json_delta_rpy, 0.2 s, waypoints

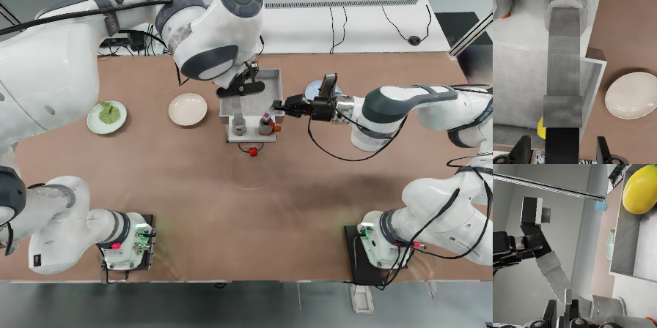R 364 -77 365, 18 98 -12, 21 -16 -96, 13. L 427 68 411, 37 10 -92, -20 98 2, 58. Camera -54 20 937, 35 1 -94, -1 -100 -1

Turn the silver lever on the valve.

{"right": {"rotation": {"roll": -0.1, "pitch": 0.0, "yaw": 0.1}, "grip": 0.16}, "left": {"position": {"x": 5.6, "y": -0.1, "z": 7.1}, "rotation": {"roll": -0.5, "pitch": -0.4, "yaw": 0.1}, "grip": 0.68}}
